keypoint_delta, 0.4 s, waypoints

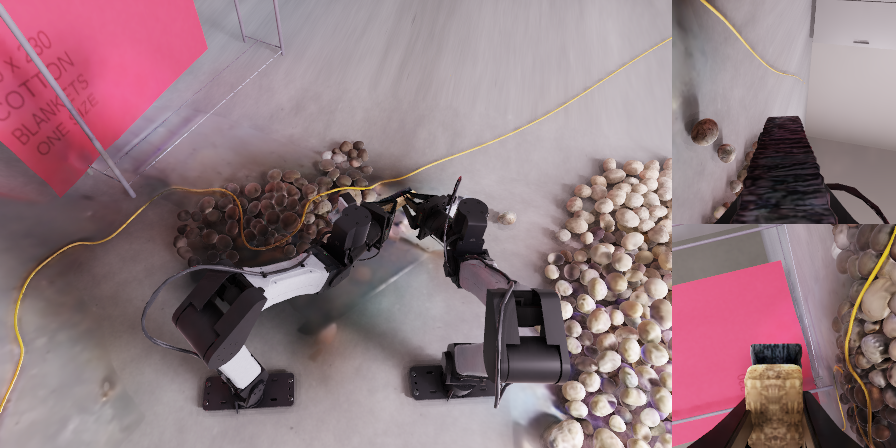R 151 733 548, -60 14 79, -7 97 -23, 22. L 111 722 516, 60 22 77, 7 -97 23, 23. Camera 929, -2 84 55, 100 2 0

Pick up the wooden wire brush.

R500501500502472506498522495 L501501502499522495503478505
